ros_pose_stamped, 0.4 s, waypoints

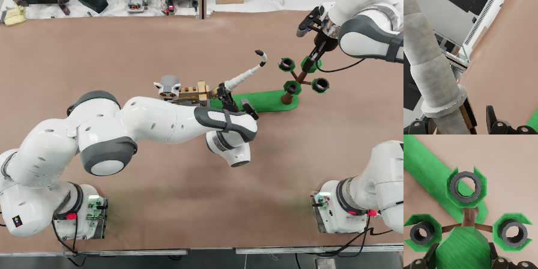R 458 -388 280, 0 2 -100, 77 -64 -1, 59. L 441 -79 136, 97 10 -23, -14 -54 -83, 57. Camera -94 18 1032, 35 1 -94, -1 -100 -1
right_pose: {position: {x: 0.4584, y: -0.3879, z: 0.2805}, orientation: {x: -0.906, y: -0.423, z: -0.004, w: 0.008}}
right_gripper: {position: 0.0585}
left_pose: {position: {x: 0.4414, y: -0.0793, z: 0.1361}, orientation: {x: -0.703, y: 0.346, z: -0.525, w: 0.332}}
left_gripper: {position: 0.0567}

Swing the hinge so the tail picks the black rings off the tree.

right_pose: {position: {x: 0.4584, y: -0.3879, z: 0.2805}, orientation: {x: -0.906, y: -0.423, z: -0.003, w: 0.008}}
right_gripper: {position: 0.0184}
left_pose: {position: {x: 0.4492, y: -0.0912, z: 0.1013}, orientation: {x: -0.605, y: 0.501, z: -0.443, w: 0.433}}
left_gripper: {position: 0.0561}
